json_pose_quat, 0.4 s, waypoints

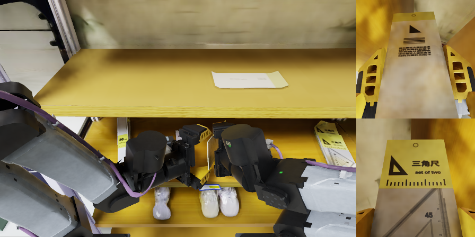R 237 -100 99, 89 20 -42, -42 -6 -91, 74. L 190 -61 119, 55 -81 -20, 39 4 92, 92. Camera -155 6 526, 76 1 -65, 0 -100 -1
{"right": {"position": [0.237, -0.100, 0.099], "rotation": [0.426, -0.650, 0.535, -0.330], "gripper": 0.074}, "left": {"position": [0.190, -0.061, 0.119], "rotation": [0.629, 0.687, 0.354, 0.078], "gripper": 0.092}}

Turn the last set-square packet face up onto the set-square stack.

{"right": {"position": [0.243, -0.149, 0.110], "rotation": [0.377, -0.685, 0.482, -0.396], "gripper": 0.063}, "left": {"position": [0.201, -0.018, 0.121], "rotation": [0.590, 0.726, 0.331, 0.123], "gripper": 0.052}}
